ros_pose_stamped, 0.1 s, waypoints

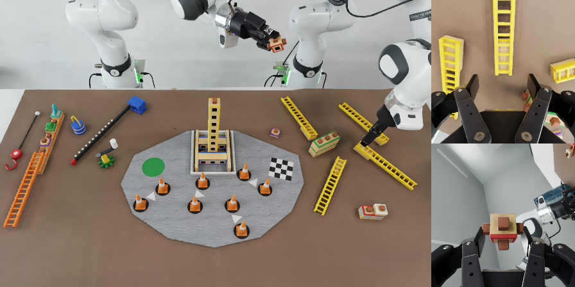R 303 170 356, 76 64 12, -24 44 -87, 53. L 441 518 76, -7 -6 -100, 67 -74 -1, 72. Camera 1055 -45 890, -59 4 -81, 3 100 3
right_pose: {position: {x: 0.3025, y: 0.1701, z: 0.3563}, orientation: {x: -0.511, y: 0.421, z: -0.132, w: 0.737}}
right_gripper: {position: 0.0534}
left_pose: {position: {x: 0.4406, y: 0.5181, z: 0.0760}, orientation: {x: 0.932, y: 0.360, z: -0.046, w: 0.014}}
left_gripper: {position: 0.0719}

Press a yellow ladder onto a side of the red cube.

right_pose: {position: {x: 0.3017, y: 0.1650, z: 0.3577}, orientation: {x: -0.514, y: 0.414, z: -0.135, w: 0.739}}
right_gripper: {position: 0.0151}
left_pose: {position: {x: 0.4413, y: 0.5181, z: 0.0752}, orientation: {x: 0.932, y: 0.360, z: -0.044, w: 0.015}}
left_gripper: {position: 0.0715}
